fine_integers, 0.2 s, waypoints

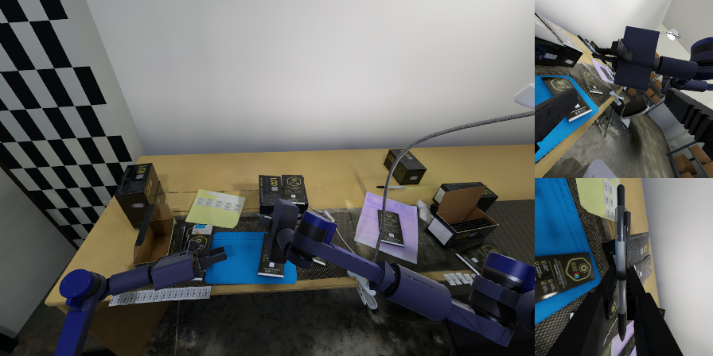R 642 -20 185, 81 15 -56, 58 -22 78, 9. L 506 123 205, 34 -94 0, -67 -24 70, 82. Base. Camera 170 0 744, 77 0 -64, 1 -100 1
64163,-2024,18532,18338,15814,11017,875,50636,12310,20513,15992,-3641,8885,8200,0,0,0

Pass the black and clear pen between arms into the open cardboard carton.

58689,1096,20002,15055,17694,11916,0,50635,12301,20503,15994,-3642,8891,8200,-8,-5,2
